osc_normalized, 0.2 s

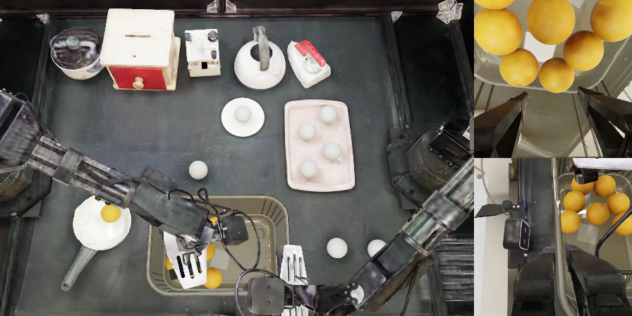R -261 -43 125, 6 71 -70, 100 -1 8, 7. L -186 95 60, -8 23 -97, -96 -26 2, 48. Camera -294 -12 867, 35 -2 -93, -3 -100 1

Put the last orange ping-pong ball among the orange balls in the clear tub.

[0.000, 0.000, 0.000, 0.000, 0.000, 0.000, 1.00, 0.002, -0.009, 0.013, 0.000, 0.000, 0.000, -0.33]
